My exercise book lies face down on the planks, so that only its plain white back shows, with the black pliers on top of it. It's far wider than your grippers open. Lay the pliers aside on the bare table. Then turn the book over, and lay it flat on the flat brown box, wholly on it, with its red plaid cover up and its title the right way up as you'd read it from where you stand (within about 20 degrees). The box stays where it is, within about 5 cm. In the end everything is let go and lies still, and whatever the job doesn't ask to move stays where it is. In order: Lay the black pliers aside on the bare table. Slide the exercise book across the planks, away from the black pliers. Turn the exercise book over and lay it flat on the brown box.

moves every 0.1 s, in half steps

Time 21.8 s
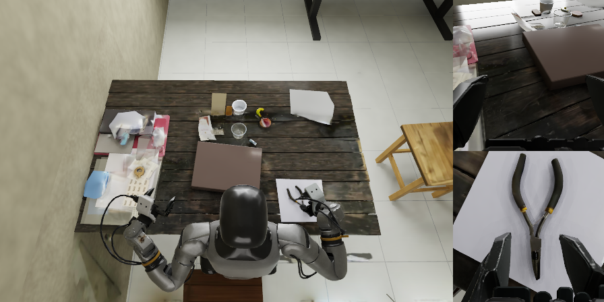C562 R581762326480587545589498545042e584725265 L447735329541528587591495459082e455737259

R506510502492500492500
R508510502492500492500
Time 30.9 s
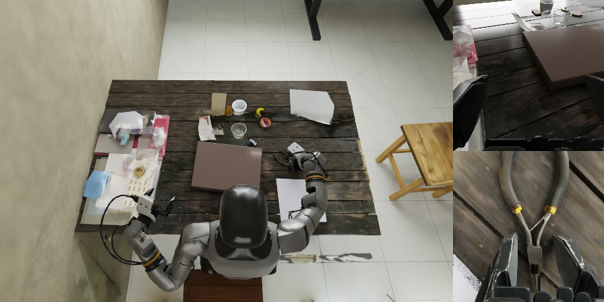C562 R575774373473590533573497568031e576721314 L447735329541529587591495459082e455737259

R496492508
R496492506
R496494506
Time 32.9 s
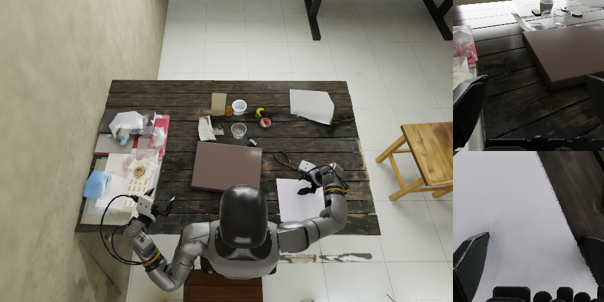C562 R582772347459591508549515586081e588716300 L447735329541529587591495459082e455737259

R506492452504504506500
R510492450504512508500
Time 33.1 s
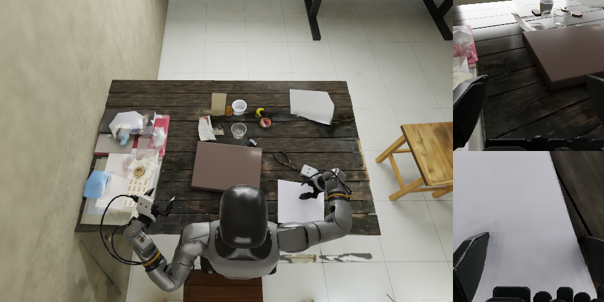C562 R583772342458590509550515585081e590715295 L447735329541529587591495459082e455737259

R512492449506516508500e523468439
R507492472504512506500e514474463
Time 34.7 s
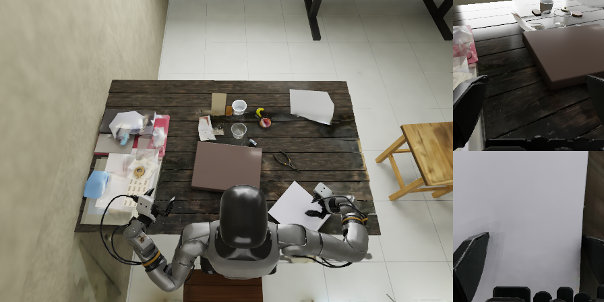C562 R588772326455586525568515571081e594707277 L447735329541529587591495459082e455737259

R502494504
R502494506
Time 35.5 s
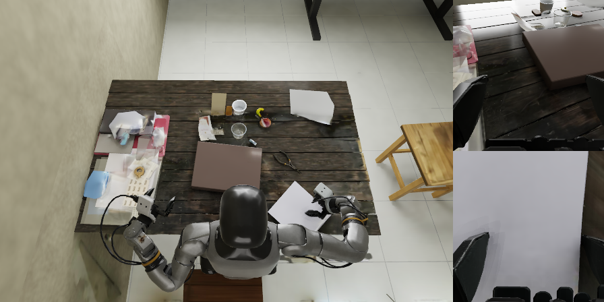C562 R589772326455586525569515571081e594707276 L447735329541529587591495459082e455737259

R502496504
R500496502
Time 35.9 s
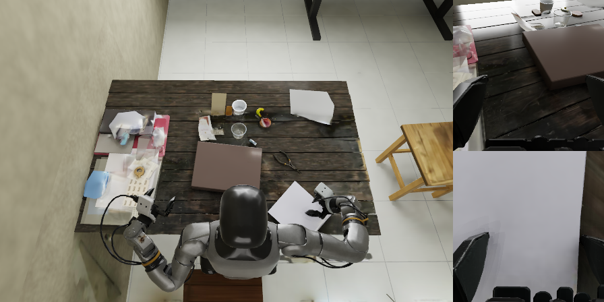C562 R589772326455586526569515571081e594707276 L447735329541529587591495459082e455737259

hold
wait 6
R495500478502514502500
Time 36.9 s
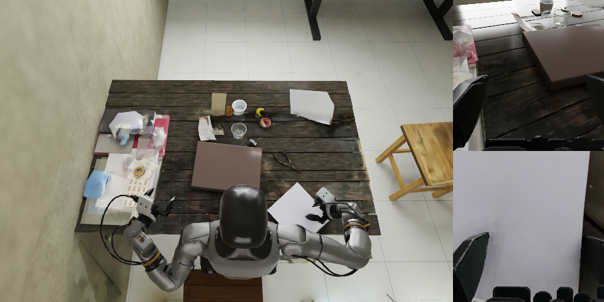C562 R589772321458585531576514563081e593704271 L447735329541529587591495459082e455737259

R476492457514540509500
R472490463514540509500
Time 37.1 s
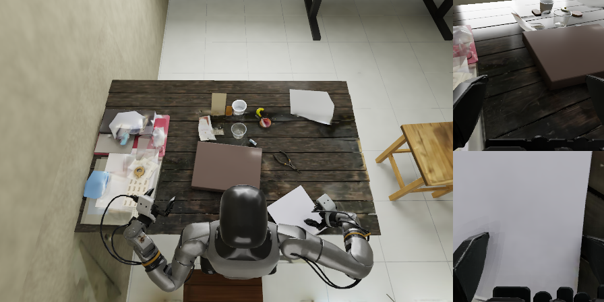C562 R588772316461583539583514553082e591702264 L447735329541529587591495459082e455737259

R472492463514540507500
R470492465514540505500
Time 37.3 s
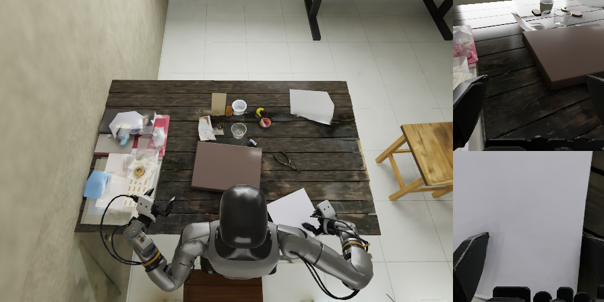C562 R586772312465581546589514543082e589701258 L447735329541529587591495459082e455737259

R470492467514540505500
R467492470514538505500
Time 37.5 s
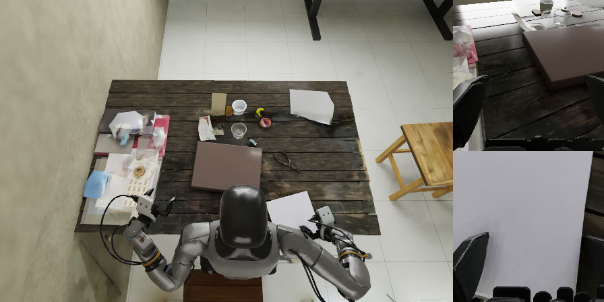C562 R584772309470579553594514531082e585700252 L447735329541529587591495459082e455737259

R465494472514538505500
R461496474512538503500
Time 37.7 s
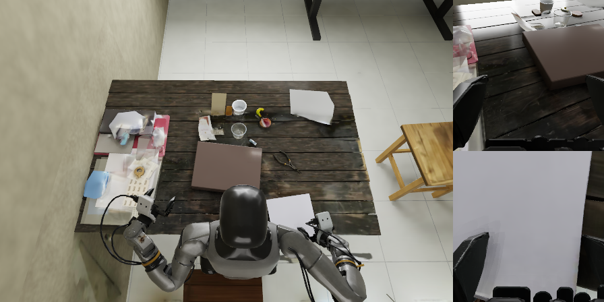C562 R582771306477576560597514520082e581700247 L447735329541529587591495459082e455737259

R459498474512538503500
R455498476510538504500e432508449
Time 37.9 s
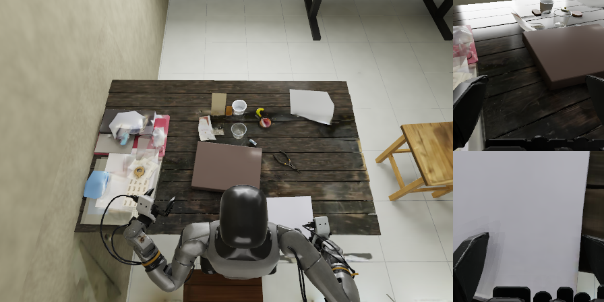C562 R579771304484574565599514508082e576701242 L447735329541529587591495459082e455737259

R453498478510538504500e428510453
R463500486506524502500
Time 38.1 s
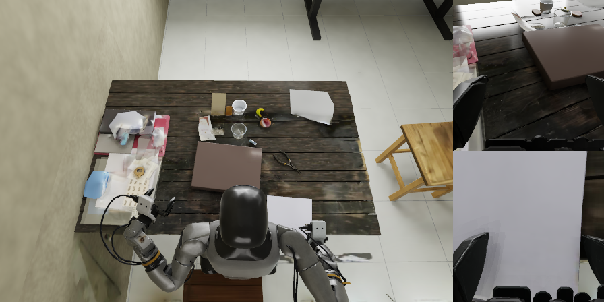C562 R577771303491572569599514499082e571702239 L447735329541529587591495459082e455737259

R475498489502508502500
R486494493
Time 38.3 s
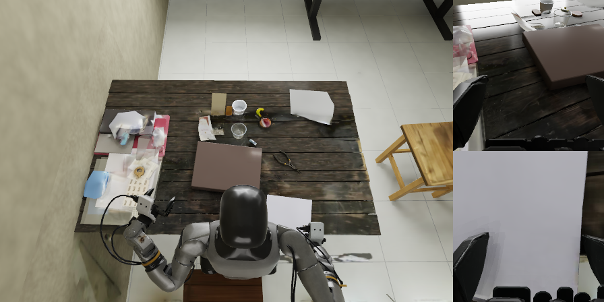C562 R576771302494571570599513495082e568702238 L447735329541529587591495459082e455737259

R495470488504502504500
R503446486508502504500
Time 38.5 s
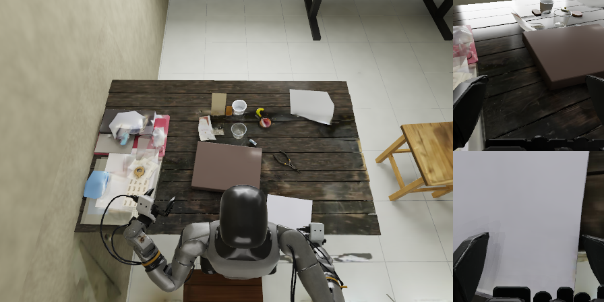C562 R576769301493571570599514496082e568700237 L447735329541529587591495459082e455737259

R504452492508502502500
R498472500506502502500
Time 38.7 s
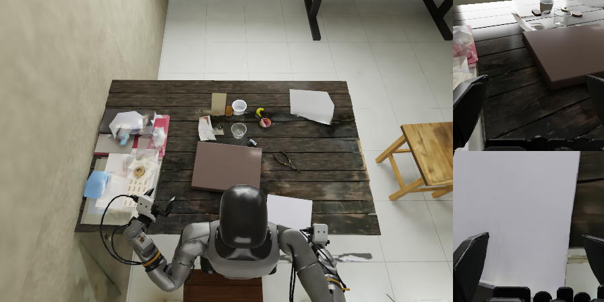C562 R577765301494569572599513496082e567696236 L447735329541529587591495459082e455737259

R494492502
R494498496
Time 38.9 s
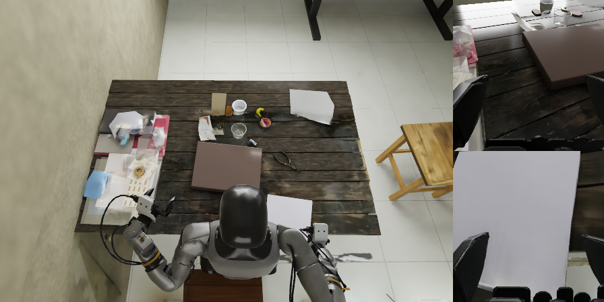C562 R577764301494569572599513496082e566696236 L447735329541529587591495459082e455737259

R494498494
R494498494
R494498494
R494498494
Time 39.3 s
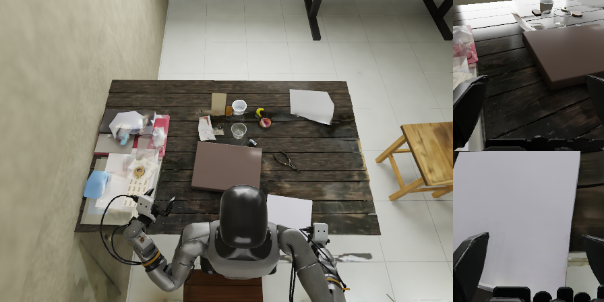C562 R577764301494569572599514496082e566696236 L447735329541529587591495459082e455737259

R494498494
R494500496
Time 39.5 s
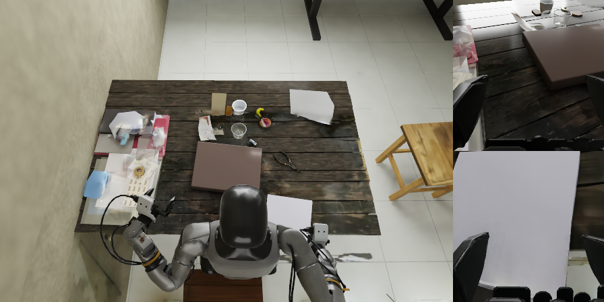C562 R576764301494569572599514495082e566696236 L447735329541529587591495459082e455737259

R496500498
hold
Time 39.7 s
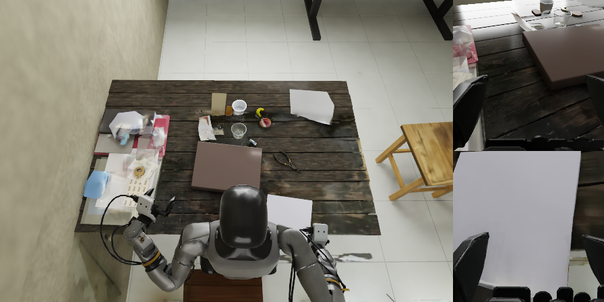C562 R576764301494569572599514495082e566696236 L447735329541529587591495459082e455737259

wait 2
R495500468504508510493
R489500440511518520493
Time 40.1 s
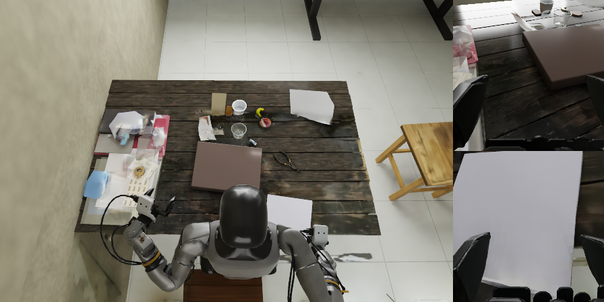C562 R575764298493567574598518492078e563696235 L447735329541529587591495459082e455737259

R493502440511518516495
R491504440511516520492
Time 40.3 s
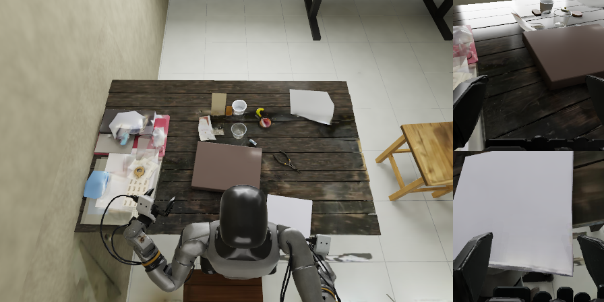C562 R575764293494563577596524487074e558695234 L447735329541529587591495459082e455737259

R489504436511516522492
R493506444509516518500
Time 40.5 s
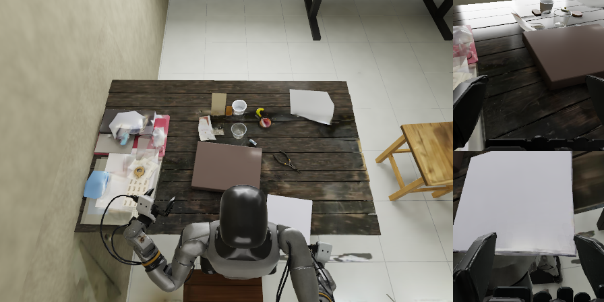C562 R574764289494561579594529485068e556696233 L447735329541529587591495459082e455737259

R496506454509516522495
R494506458509518528500
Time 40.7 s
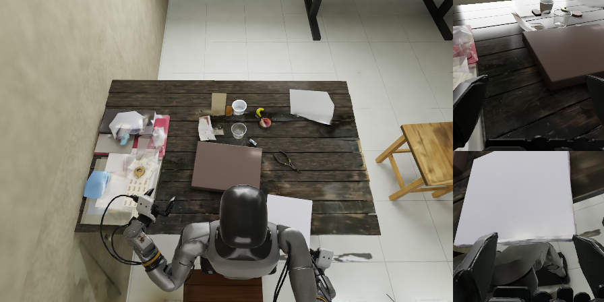C562 R573764285493557582591537481065e554697233 L447735329541529587591495459082e455737259

R498510466512522536495
R501510478512520538500
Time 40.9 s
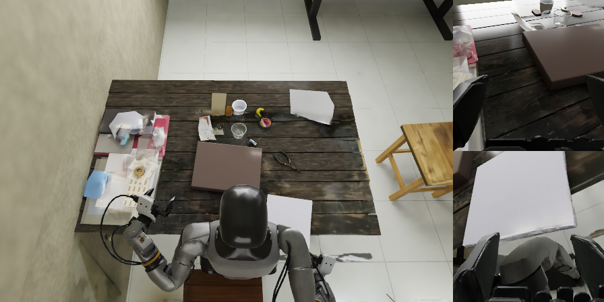C562 R572765283493553585585547478062e553698233 L447735329541529587591495459082e455737259

R501512488512520539500
R501514488510520540500
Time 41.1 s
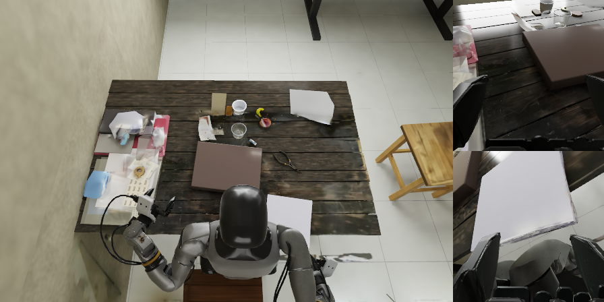C562 R572766283492548587578558476062e554701233 L447735329541529587591495459082e455737259

R502514490510520540495
R502514490508518542495
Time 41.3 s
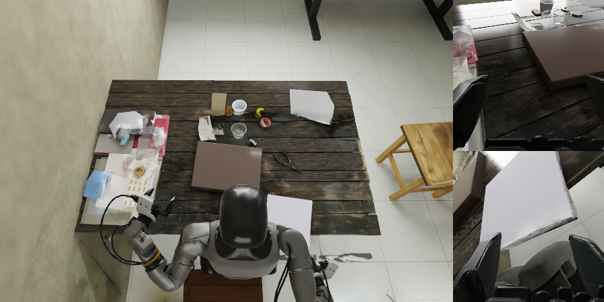C562 R572766283491544589572565475060e555703233 L447735329541529587591495459082e455737259

R502514490508518542495
R502514490508518542500e504530506
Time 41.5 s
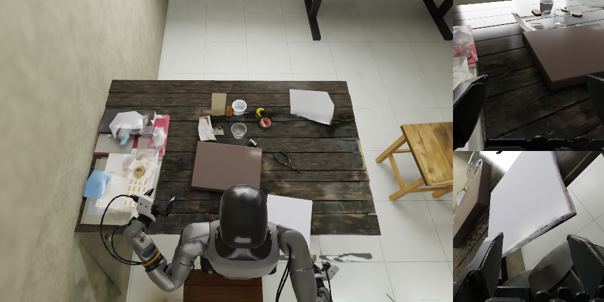C562 R572767283490540591563574474056e556705234 L447735329541529587591495459082e455737259

R502514490510518542500
R504514490510518540500
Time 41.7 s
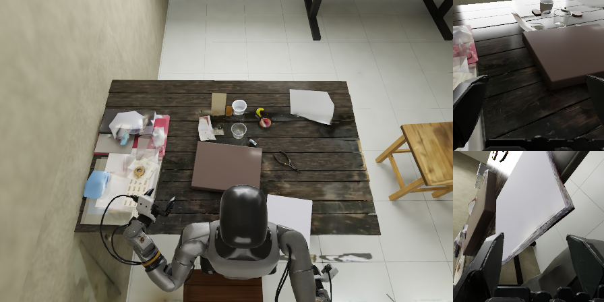C562 R572768283490534594549583475055e557709234 L447735329541529587591495459082e455737259

R503512488508518540494
R501512488508520542494
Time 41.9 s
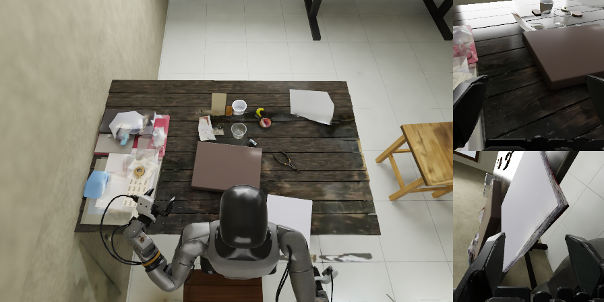C562 R572769283491530595541588476053e557711235 L447735329541529587591495459082e455737259

R502514490508518542494
R504514490510518542500
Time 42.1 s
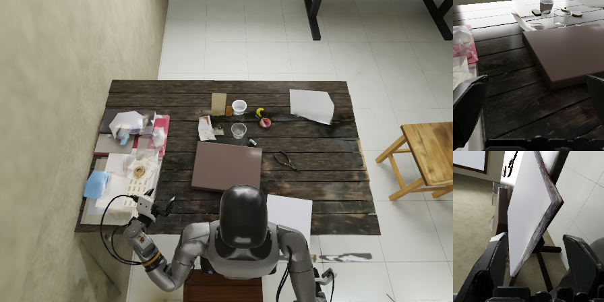C562 R571770283493525596529593478049e558713236 L447735329541529587591495459082e455737259

R502514490508518542500
R501514488508518542500
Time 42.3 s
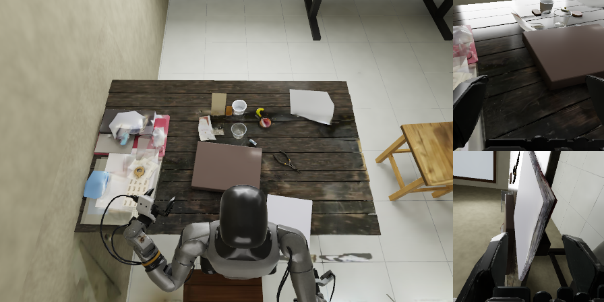C562 R571771284495519598514597481047e559716238 L447735329541529587591495459082e455737259

R501510488503512528500
R501508488499506514500
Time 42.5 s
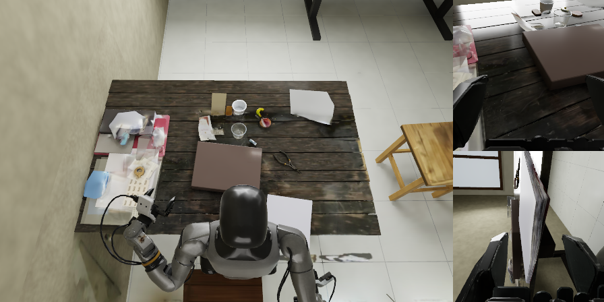C562 R571771283497517598506598483047e560718238 L447735329541529587591495459082e455737259

R500504490
R500502494
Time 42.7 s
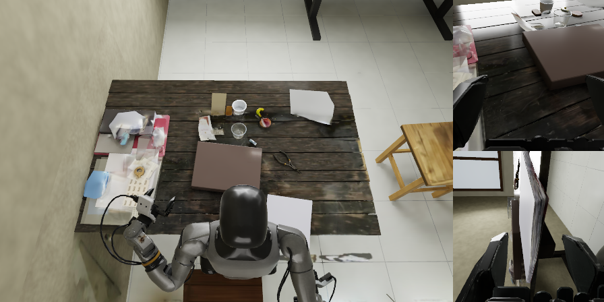C562 R571771283498517598505598483047e560718238 L447735329541529587591495459082e455737259

R500502494
R500504492
R500504492
R500504492
R497506516504500502493
R496508536508500502493
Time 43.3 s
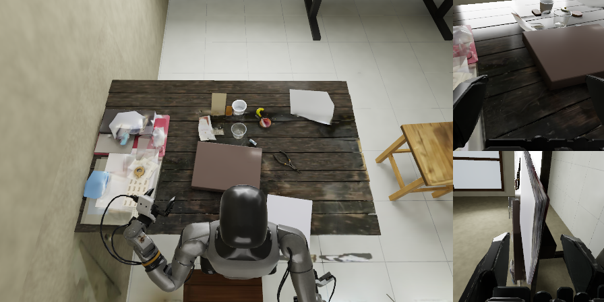C562 R571771285498515599504599485043e560719239 L447735329541529587591495459082e455737259

R496508544510500502500
R497506526
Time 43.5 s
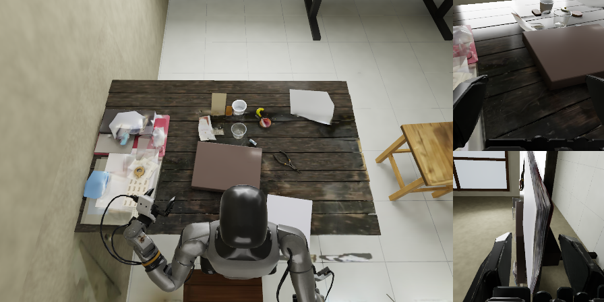C562 R571772289497512599504599488041e560721240 L447735329541529587591495459082e455737259

R499506520504500502495
R499506520504500502495
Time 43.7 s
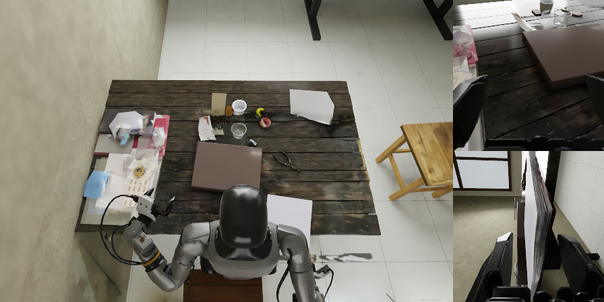C562 R571772291497510599504599490038e560722240 L447735329541529587591495459082e455737259

R497506522504500502500
R497506516502500502500
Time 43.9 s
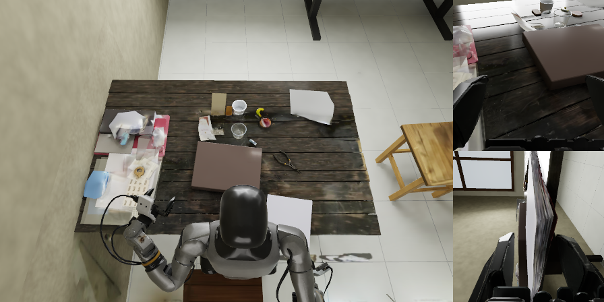C562 R571772293497508600504600492037e560723241 L447735329541529587591495459082e455737259

R497506514502500502500
R499506512
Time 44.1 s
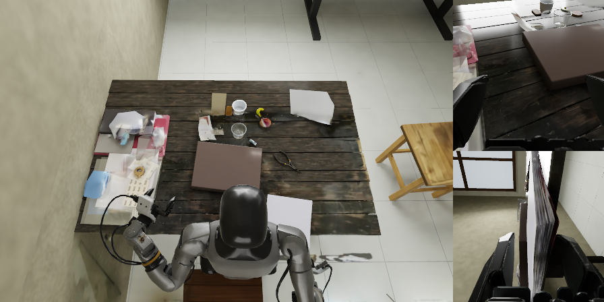C562 R571772294497507600504600493037e560724242 L447736329541529587591495459082e455737259

R498506510502500502500
R498504508e490512504
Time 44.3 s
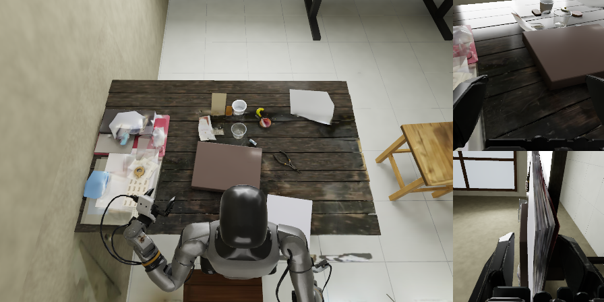C562 R571772296498505600504600495037e560725242 L447736329541529587591495459082e455737259

R496504510502500502500e490512504
R496506506
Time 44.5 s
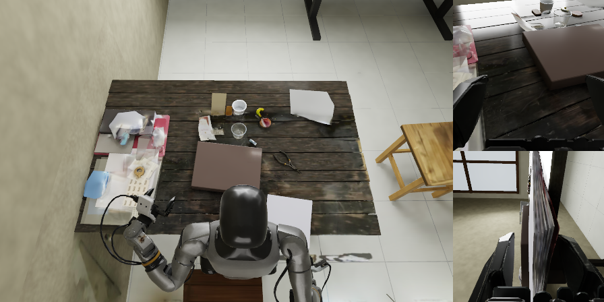C562 R571772296499505600503600495037e559725242 L447736329541529587591495459082e455737259

R498504506500498500463
R498504500498498500463
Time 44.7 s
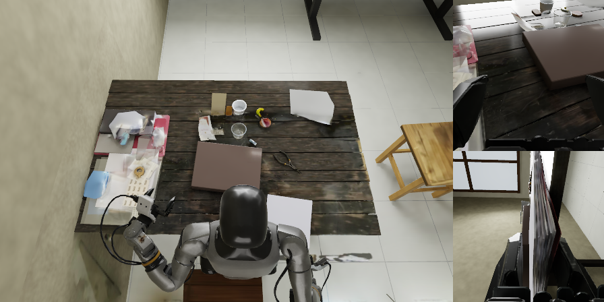C562 R571772297498504600503600496019e559726243 L447736329541529587591495459082e455737259

R498504498498498500477
R498502498498498500485
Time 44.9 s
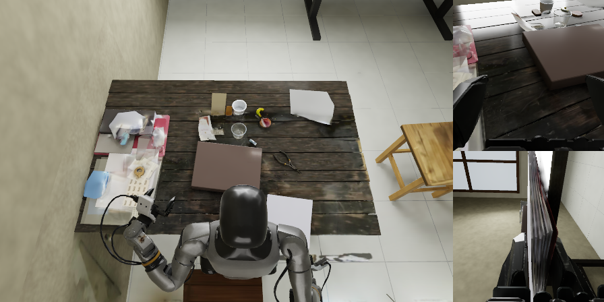C562 R571772297498504600503600496016e559726243 L447736329541529587591495459082e455737259

R498504498498498500485
R498502498498498500485
R498502498
R498502498
R498504498
R498504498
R498502498
R498502498
R498502498
R498504498
R498470504510496496490
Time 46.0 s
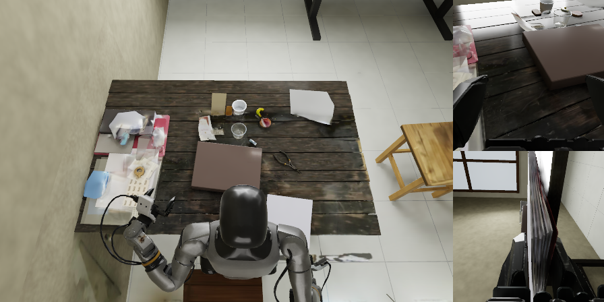C562 R571772297498504600504600496016e559725242 L447736329541529587591495459082e455737259

R499436512520494491490
R499422524525486481490
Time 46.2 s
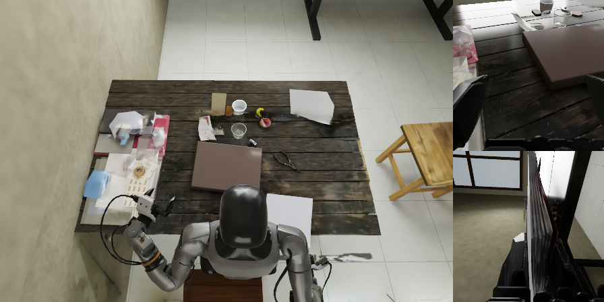C562 R571767298496500600507600500016e558724241 L447736329541529587591495459082e455737259

R502428534523482473490
R504440538518480465490
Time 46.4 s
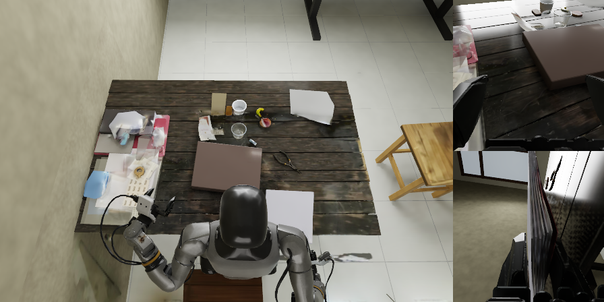C562 R571762300492495600512599506016e559722240 L447736329541529587591495459082e455737259

R502448538514478459490
R500450540514478457490
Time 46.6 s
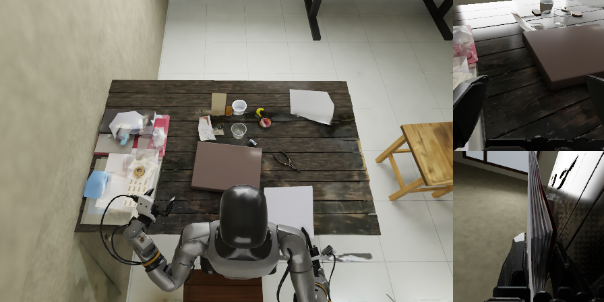C562 R571757304484492598526596512016e561721240 L447736329541529587591495459082e455737259

R500452540514478457490
R498452540514480457490
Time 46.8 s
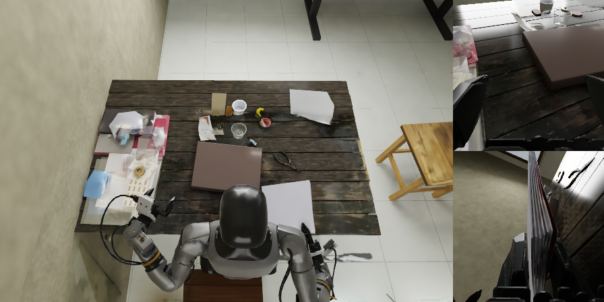C562 R571754307478491597534593516016e562720240 L447736329541529587591495459082e455737259

R498454542516482457490
R494452544518484457490
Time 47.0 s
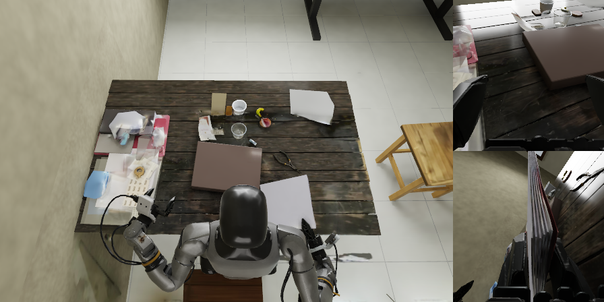C562 R571750311471491595546586523016e564719241 L447736329541529587591495459082e455737259

R492452546520486457490
R488452547522488457490
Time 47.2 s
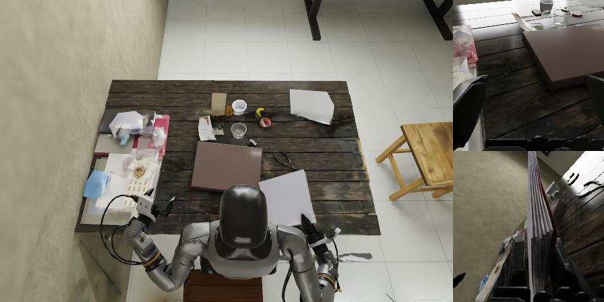C562 R571747314467490594553581527016e565719241 L447736329541529587591495459082e455737259

R486454549524488455490
R484456551524490455490
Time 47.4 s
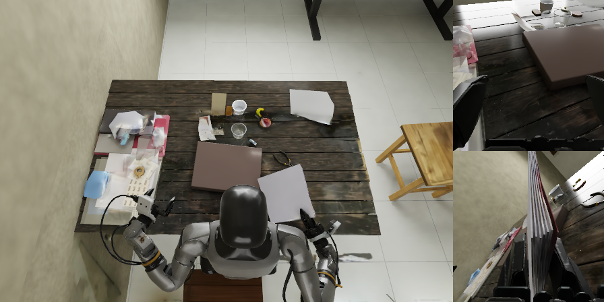C562 R569743319462489592563569535016e566721242 L447736329541529587591495459082e455737259

R480458551524492455490e505524518
R476460551526496457490e499530518
